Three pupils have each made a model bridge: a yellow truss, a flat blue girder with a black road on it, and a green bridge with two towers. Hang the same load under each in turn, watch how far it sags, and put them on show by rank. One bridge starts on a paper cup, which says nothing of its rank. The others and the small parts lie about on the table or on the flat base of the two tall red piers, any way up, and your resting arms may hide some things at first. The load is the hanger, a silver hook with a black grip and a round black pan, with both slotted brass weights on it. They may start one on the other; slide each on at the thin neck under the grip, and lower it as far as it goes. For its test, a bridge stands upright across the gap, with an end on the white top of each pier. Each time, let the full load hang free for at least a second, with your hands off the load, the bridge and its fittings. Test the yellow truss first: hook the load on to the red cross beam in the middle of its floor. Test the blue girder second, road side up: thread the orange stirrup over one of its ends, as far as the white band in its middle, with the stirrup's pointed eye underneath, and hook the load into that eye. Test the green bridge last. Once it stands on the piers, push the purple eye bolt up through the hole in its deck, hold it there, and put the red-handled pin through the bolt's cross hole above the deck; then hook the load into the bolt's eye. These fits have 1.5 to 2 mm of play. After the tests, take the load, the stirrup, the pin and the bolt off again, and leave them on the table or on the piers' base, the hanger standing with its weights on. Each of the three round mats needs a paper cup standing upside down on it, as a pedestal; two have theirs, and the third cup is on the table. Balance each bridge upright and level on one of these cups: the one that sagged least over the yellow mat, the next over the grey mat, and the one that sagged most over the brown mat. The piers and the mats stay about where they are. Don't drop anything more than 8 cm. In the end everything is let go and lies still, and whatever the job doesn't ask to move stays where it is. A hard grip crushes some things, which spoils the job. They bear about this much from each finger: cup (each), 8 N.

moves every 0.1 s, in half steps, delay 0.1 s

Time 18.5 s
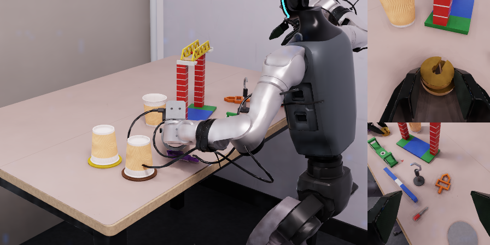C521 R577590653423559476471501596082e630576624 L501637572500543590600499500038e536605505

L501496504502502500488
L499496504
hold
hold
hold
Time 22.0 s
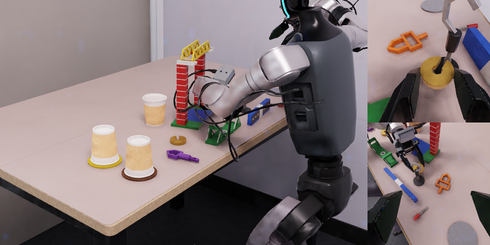C521 R577590653423559476471501596082e630576624 L546631632559543569576500435038e529605556

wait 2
L504500501
L508498501
L510496501
L512498500
L508500499
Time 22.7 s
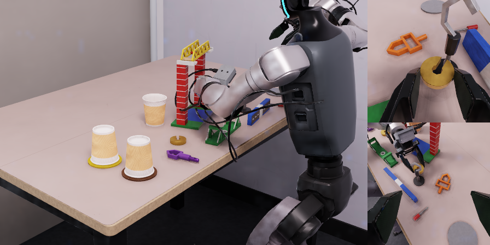C521 R577590653423559476471501596082e630576624 L546631632558543569576500435038e529605556

L506500499
L504504499
L504502499
L504502499
L503504496
hold
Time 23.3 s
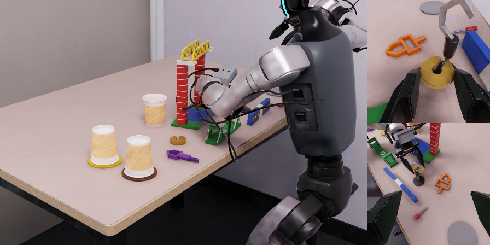C521 R577590653423559476471501596082e630576624 L547631632559543569576500435038e530605556

hold
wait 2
L502500500
L506500503
L508500503
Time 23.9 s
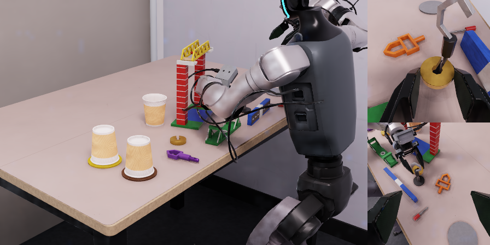C521 R577590653423559476471501596082e630576624 L548631632559543569576500435038e530605556

L510500503
L512498504
L512498504
L508500501
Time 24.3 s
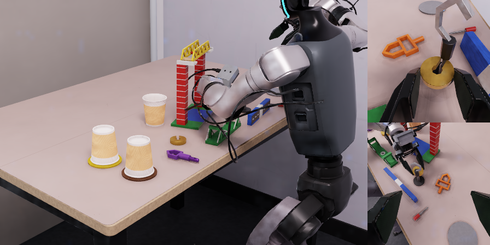C521 R577590653423559476471501596082e630576624 L549631632558543569576500435038e530605556

L506500501
hold
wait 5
L506500503
L512500504
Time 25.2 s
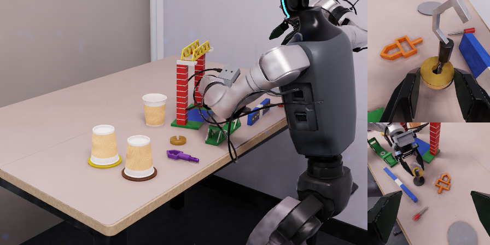C521 R577590653423559476471501596082e630576624 L550631633559543569576500435038e530605557

L510500503
L508500503
L508502503
L512500504
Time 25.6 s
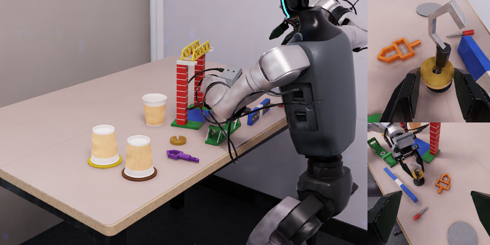C521 R577590653423559476471501596082e630576624 L551631633559543569576499435038e531606557

L514500504
L508500503
hold
hold
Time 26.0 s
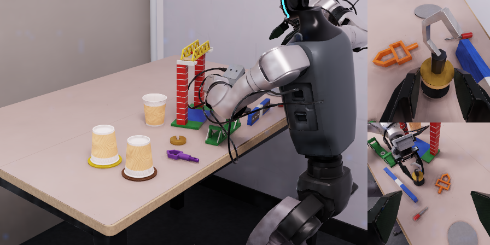C521 R577590653423559476471501596082e630576624 L553631634559542569576499435038e532606558

hold
L500506500
L500508500500500502490
L498512500
L498516500
L498516500
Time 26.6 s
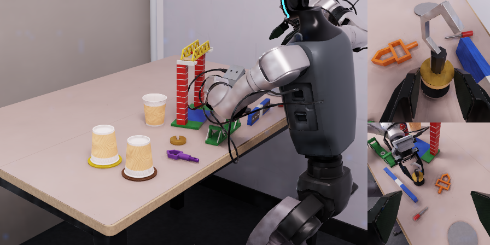C521 R577590653423559476471501596082e630576624 L553632634559543569576500435038e532606558

L500514500
L498516500
L500518500
L500518500
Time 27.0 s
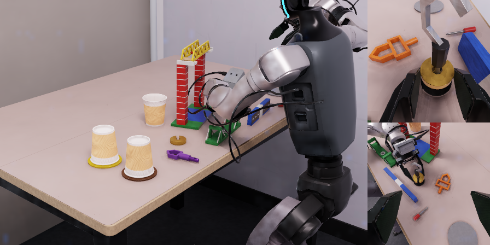C521 R577590653423559476471501596082e630576624 L553634634558543569576500435038e533607558

L500518500
L500518500
L498516498
L498510498
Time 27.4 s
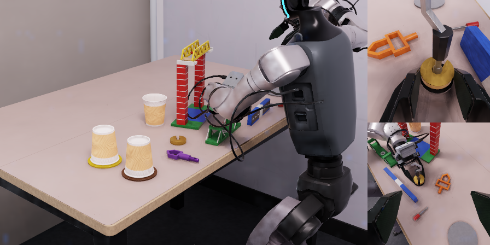C521 R577590653423559476471501596082e630576624 L553637634558543569576500436038e534607559

L500506498
L500504498500500502516
L502502498500500502516
L502502498500502500512
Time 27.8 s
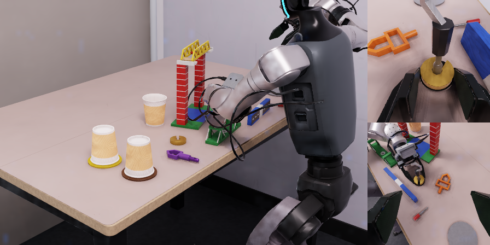C521 R577590653423559476471501596082e630576624 L553638634558543569576500435045e534607559

L498504498
L496504497
L500500500
hold
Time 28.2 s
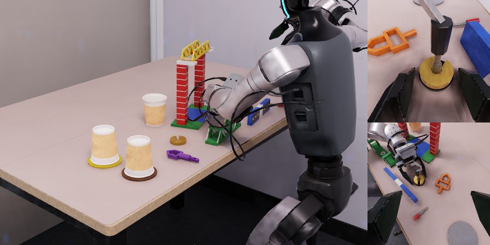C521 R577590653423559476471501596082e630576624 L553638634558543569576500435052e534607559

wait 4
L493486493
L488474486
L484462482
L485456480
L483458477501496496500
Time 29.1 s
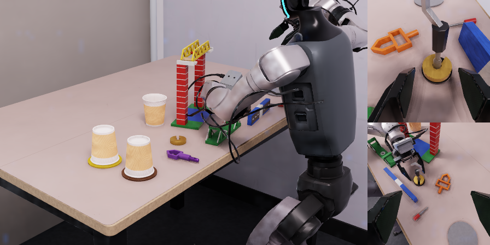C521 R577590653423559476471501596082e630576624 L550635631558545568576502435052e531607555

L483460475501496496500
L468466455498484498500
L453470435498474498500
L437470415498466500507
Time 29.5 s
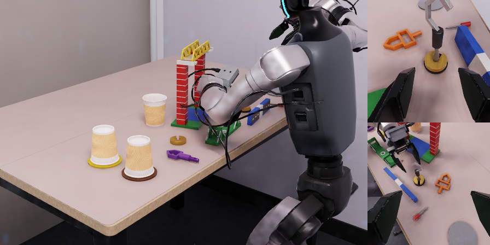C521 R577590653423559476471501596082e630576624 L545630625554546571579501439052e527606548

L434466410500464500507
L432468406500464500507
L430470405500464498500
L429474403500464498505
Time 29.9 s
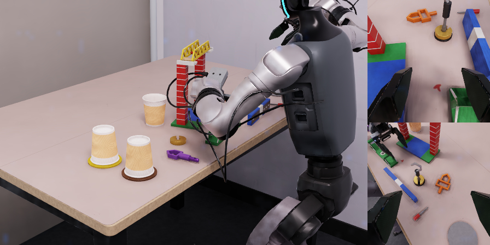C521 R577590653423559476471501596082e630576624 L533627608537549579590500457060e525606529

L427476403500464500500
L427478401502466502506
L425478403502466502500
L421484402501464504500
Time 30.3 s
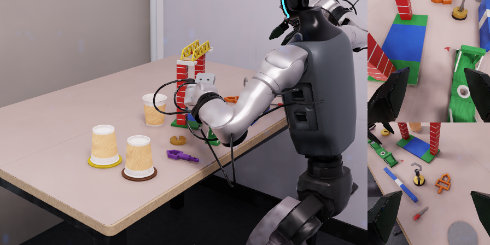C521 R577590653423559476471501596082e630576624 L523626592523551583597498475066e528603512

L418488404501464504500e545474436
L419500414501464506500e543488455
L416510424499464508500
L429520444497472508500
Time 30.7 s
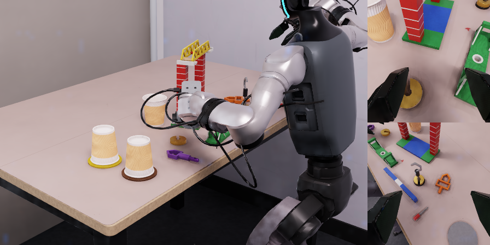C521 R577590653423559476471501596082e630576624 L510627573504552586600497498068e536598500

L445524460497478506500
L467518475497486504500
L482512483495492503500
L492506487
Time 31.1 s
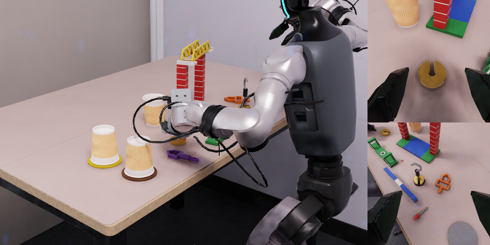C521 R577590653423559476471501596082e630576624 L503630568493551586600500508068e539599499

L493504489
L495504489
L495504489
L495502491
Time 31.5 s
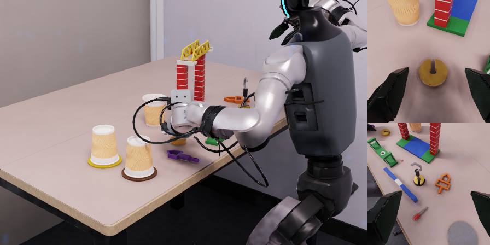C521 R577590653423559476471501596082e630576624 L502630568493552585600500509068e539599499

L495500495
hold
hold
hold
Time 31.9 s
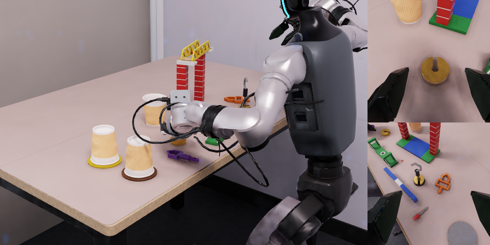C521 R577590653423559476471501596082e630576624 L502630567492553585600501510068e539599499

hold
L499514508500502498500
L498524516
L502526516
L504526515500504498500
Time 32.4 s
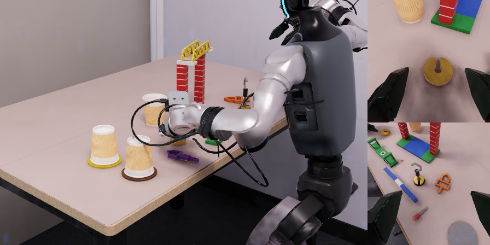C521 R577590653423559476471501596082e630576624 L501632568491553585600501510068e538600500

L504522515
L502520514
L505516511
L504514513
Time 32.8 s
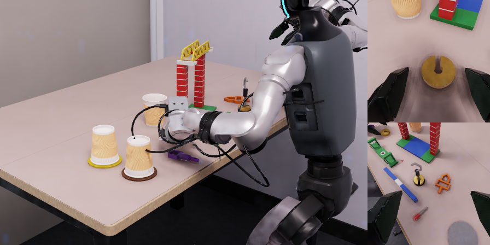C521 R577590653423559476471501596082e630576624 L501636570492553584600500509068e538602502

L504514513
L504514515
L502510512
L503506510500502500463
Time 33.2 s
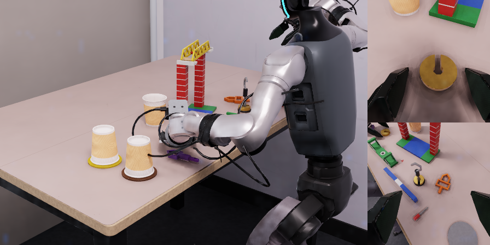C521 R577590653423559476471501596082e630576624 L501638571493553584600500509068e537604503

L503502506500502500463
L505500507502502498476
L503500506502502498489
L503500505502502498488
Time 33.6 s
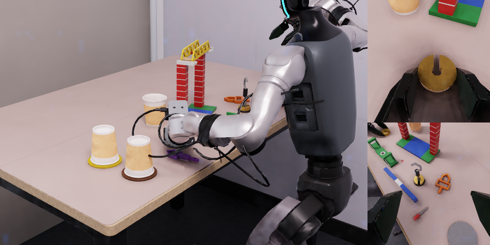C521 R577590653423559476471501596082e630576624 L501639572493553584600500508044e537604504

L503500505500500500488
L504500503
L504500503
hold
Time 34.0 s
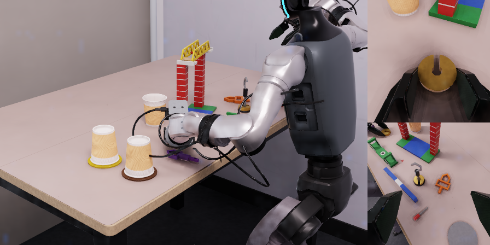C521 R577590653423559476471501596082e630576624 L501639572493553584600500508044e537604504

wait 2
L502484500
L504468501
L518450515502506500490
L532438529504512501490
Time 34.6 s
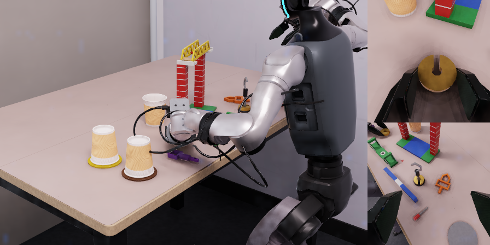C521 R577590653423559476471501596082e630576624 L502637572494554584600500507044e537603504

L557440556502524500490
L572442575502532502490
L586460591500538500490
L594480592496538497490
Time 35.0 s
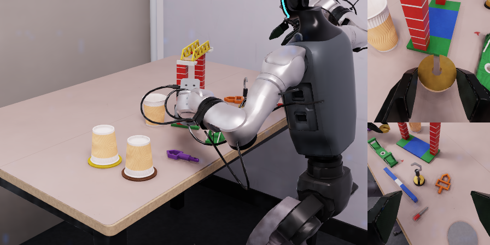C521 R577590653423559476471501596082e630576624 L511626583505552585600502493044e532602507

L594496594497540495490
L594508592494542497490
L588518593494542499490
L582524592494540501490
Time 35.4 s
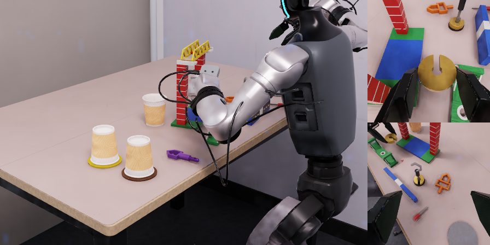C521 R577590653423559476471501596082e630576624 L528623601527551581595501468044e525604522

L578530594496540501490
L571532597497540504490
L557532587499534504490
L542534573499526504490
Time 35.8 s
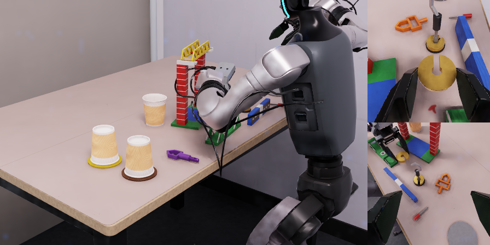C521 R577590653423559476471501596082e630576624 L542627618547552572584500445044e524606541

L529524553499514504490
L521510539501508504490
L509498521
L502494514
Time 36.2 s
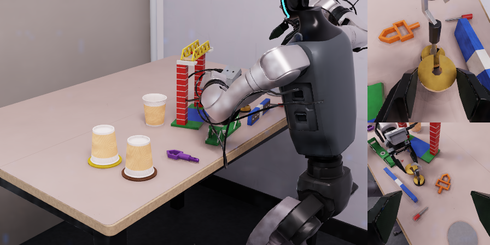C521 R577590653423559476471501596082e630576624 L548632626552553567579499439044e527605551

L501490508
L501488508
L503486508
L503486508
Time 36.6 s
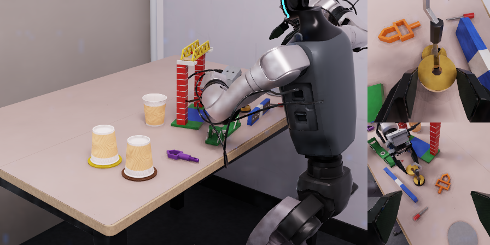C521 R577590653423559476471501596082e630576624 L548632627552553567579500439044e527605552

L501490506
L502494502
L502496502
hold
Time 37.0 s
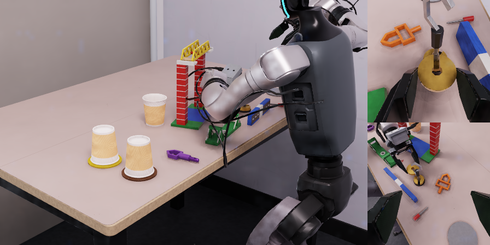C521 R577590653423559476471501596082e630576624 L548631627552553567578501438044e527605552

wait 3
L502500502
L505502507
L505502507
L503504506
L501502506
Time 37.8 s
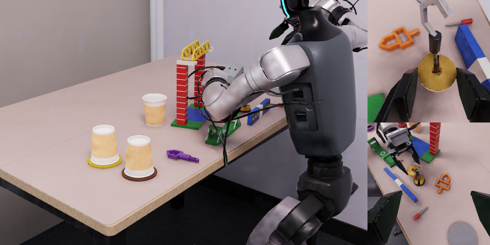C521 R577590653423559476471501596082e630576624 L549630628553552567578501437044e528605553

L505502509
L505502509
L503504506
L503504505
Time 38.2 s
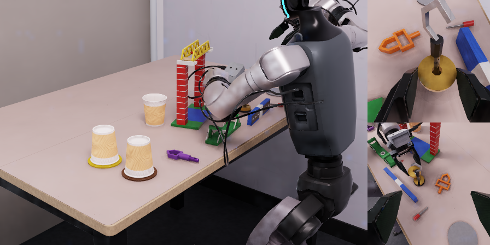C521 R577590653423559476471501596082e630576624 L550630630553552567578502437044e528605555

L503502505
L501502504
hold
hold
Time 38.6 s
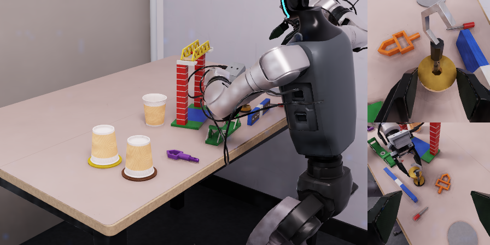C521 R577590653423559476471501596082e630576624 L551630631553552567578502438044e529605555

hold
hold
L503500505
L509500509498500500490
L509500509
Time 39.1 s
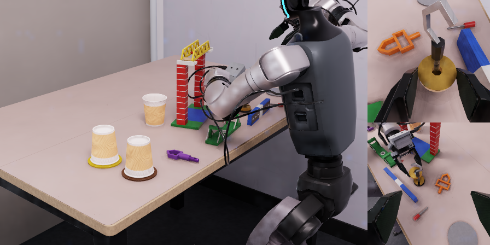C521 R577590653423559476471501596082e630576624 L551631631553553567578501438044e529604556

L505502509
L505504509496498501490
L509502511
L509502511
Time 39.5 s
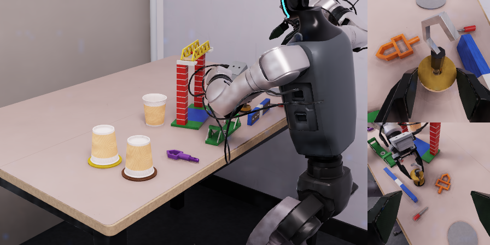C521 R577590653423559476471501596082e630576624 L553630633553553566578501438044e530604558

L503504506
L500504502
L498504500
hold
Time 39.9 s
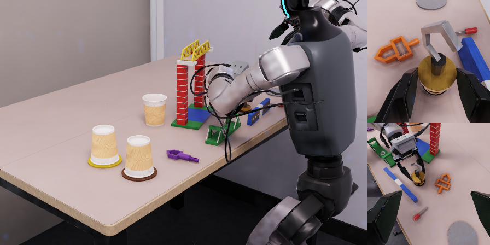C521 R577590653423559476471501596082e630576624 L553630634552554566578501438044e531603559

hold
L500504500
L500508500
L500512500
L500514500
L500516498
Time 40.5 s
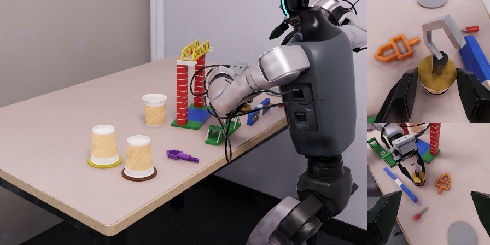C521 R577590653423559476471501596082e630576624 L553631634552554566578501438044e531604560

L502516498
L502518498
L502520498
L501516496
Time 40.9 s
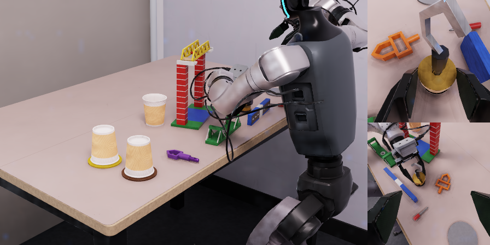C521 R577590653423559476471501596082e630576624 L553634634552554566579501438044e532604560

L501508496
L502504498
L500504498498500500516
L500504498498500500516
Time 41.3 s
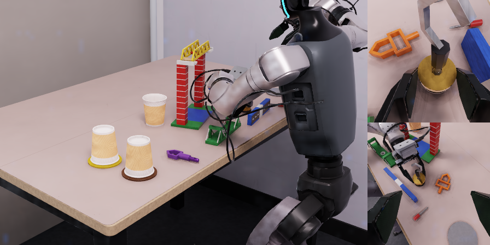C521 R577590653423559476471501596082e630576624 L553635634552554566579501438045e532605559

L502504498498500500512
L500504498
L500504498
hold
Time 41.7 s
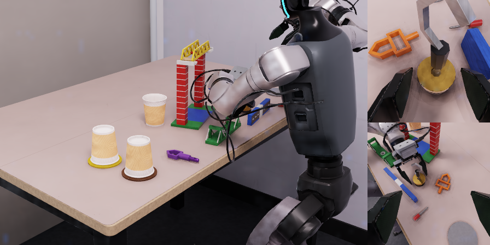C521 R577590653423559476471501596082e630576624 L553635634552554566578501438058e532605560

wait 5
R489518488497504508500 L495486493
R479538477496506516500 L490474486
R461564458494508527487 L488458482
R449576448497508534487 L490452482
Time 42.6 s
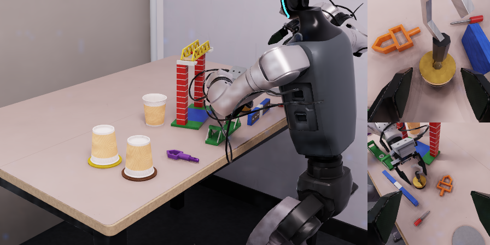C521 R575595651419553477474502597079e632582621 L551634632550556566579501439058e530604558

R442588439495510538474e513594439 L490450482
R440592437497510538480e501590434 L486452482503498496500
R444586440497508536476 L468452465505486497500
R447580442498506532485 L453454449504476499500
